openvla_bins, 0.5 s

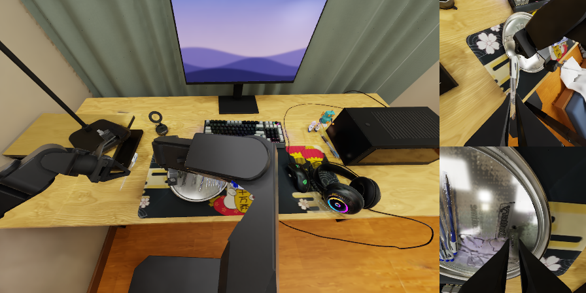R -161 94 638, 1 59 81, -100 7 -4, 15. L -301 82 502, 55 33 77, 76 19 -63, 7. Base. Camera 594, 0 -58 -81

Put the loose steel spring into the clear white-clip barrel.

128 126 130 129 129 128 41 128 128 128 128 128 128 0 128 128 128
